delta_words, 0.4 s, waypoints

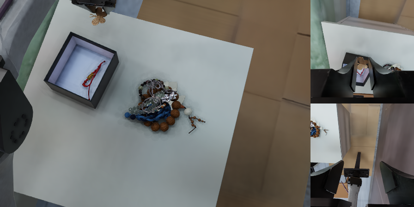R 296 450 50, 12 88 45, 97 0 -26, 87. L -104 655 371, 5 96 29, 99 -1 -13, 25. Camera 755, 0 97 26, 100 0 0

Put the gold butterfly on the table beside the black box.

R right 0 L left 25 down 71 away 25 tipnear 1 cw 7 tipleft 1 close 4
